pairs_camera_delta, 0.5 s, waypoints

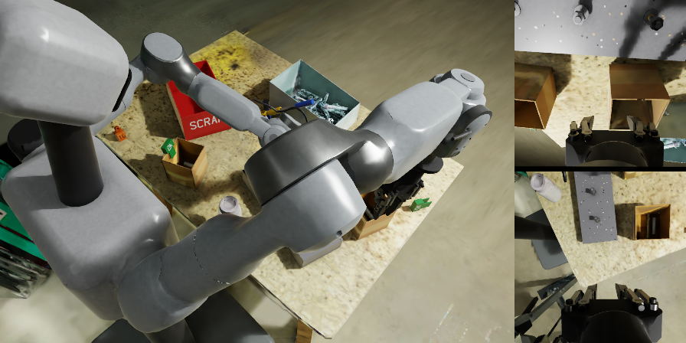R 274 93 822, -12 67 73, 91 -23 36, 35. L 202 -47 1189, 53 18 83, -57 -65 50, 62. Camera 1045, 0 -61 -79

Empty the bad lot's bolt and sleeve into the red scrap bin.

R: position x=+0 y=+0 z=+0 grip=+1 | L: position x=+12 y=+4 z=+18 rotation rx=-0.1 ry=+0.9 rz=+0.5 grip=-33
